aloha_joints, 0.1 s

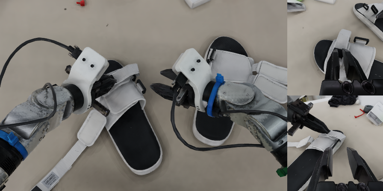R joints -57 -45 37 8 54 33 22, 390 -30 101, 54 73 -41, 80 -60 -1, 29. L joints -79 54 -76 19 -81 22 -13, 414 68 79, 58 -58 -58, -70 -72 1, 7. Camera 83 28 661, 45 -4 -89, -8 -100 0
[-1.372, 0.944, -1.321, 0.330, -1.412, 0.385, -0.222, 0.09, -0.992, -0.784, 0.642, 0.138, 0.948, 0.572, 0.381, 0.36]

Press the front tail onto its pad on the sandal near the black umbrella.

[-1.332, 0.938, -1.347, 0.335, -1.390, 0.361, -0.224, 0.09, -0.992, -0.784, 0.642, 0.138, 0.948, 0.572, 0.381, 0.36]
